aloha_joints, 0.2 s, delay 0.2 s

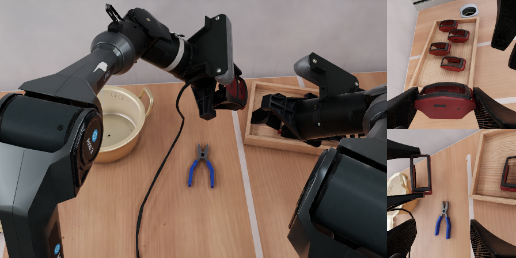R joints -39 88 -51 51 62 -50, 312 -179 142, 49 51 -71, 0 -81 -59, 65. L joints -20 112 -85 -53 56 105, 389 -123 146, 10 -73 -68, -98 4 -19, 62. Camera -133 -22 713, 61 -3 -79, -5 -100 0
[-0.358, 1.958, -1.490, -0.919, 0.984, 1.833, 0.62, -0.675, 1.529, -0.895, 0.886, 1.091, -0.869, 0.65]

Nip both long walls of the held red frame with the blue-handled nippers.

[-0.273, 2.124, -1.713, -1.100, 1.094, 1.718, 0.55, -0.501, 1.434, -0.810, 0.626, 0.891, -0.620, 0.66]
